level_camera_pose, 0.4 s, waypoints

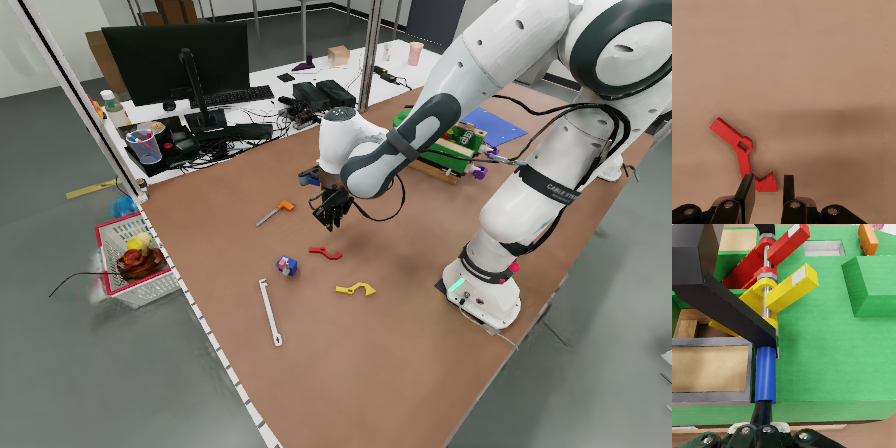R 560 590 1226, -39 75 -54, -81 0 59, 0. L 35 644 583, 2 100 2, 76 -2 65, 24. Camera 752, 5 74 67, 100 -7 0
R640647557461575446419500559000 L509661396502600502576498565024

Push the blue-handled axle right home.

L507664390500600500568500573024
